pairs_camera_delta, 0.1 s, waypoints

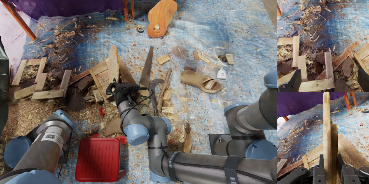R -103 -56 618, -33 -66 67, 92 -5 40, 22. L -519 -182 434, 4 -14 99, 100 0 -4, 87. Camera 814, -1 -32 -95

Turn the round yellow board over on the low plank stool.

R: position x=-4 y=+6 z=+17 rotation rx=-5.6 ry=-12.1 rz=+12.6 grip=-22 | L: position x=+0 y=+0 z=+0
